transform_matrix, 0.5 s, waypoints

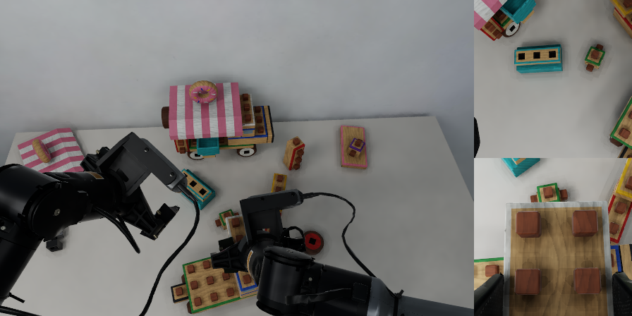R 220 -17 203, 50 12 -86, 15 -99 -4, 63. L 277 141 306, 47 -29 -83, -70 -69 -15, 99. Camera 14 15 800, 54 -3 -84, -5 -100 0
right matrix: 0.855 0.153 0.496 0.220 0.110 -0.987 0.115 -0.017 0.507 -0.044 -0.861 0.203; gripper: 0.063
left matrix: 0.533 -0.704 0.469 0.277 -0.657 -0.693 -0.295 0.141 0.533 -0.151 -0.833 0.306; gripper: 0.099

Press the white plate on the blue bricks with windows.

right matrix: 0.844 0.202 0.497 0.207 0.168 -0.979 0.113 -0.020 0.510 -0.012 -0.860 0.186; gripper: 0.022
left matrix: 0.533 -0.705 0.468 0.277 -0.657 -0.693 -0.295 0.141 0.533 -0.151 -0.833 0.306
